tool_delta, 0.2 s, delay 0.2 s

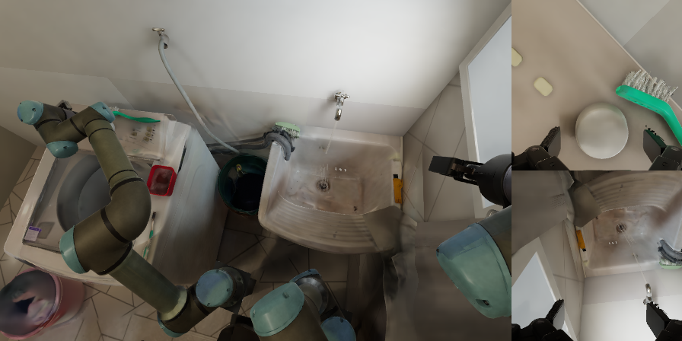R 338 488 186, 13 89 44, -94 -3 33, 87. L -745 898 607, 8 91 40, 82 -29 50, 87. Camera 1525, -9 92 39, 100 10 0

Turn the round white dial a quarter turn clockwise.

R500500500500500500501 L500500524500500501501
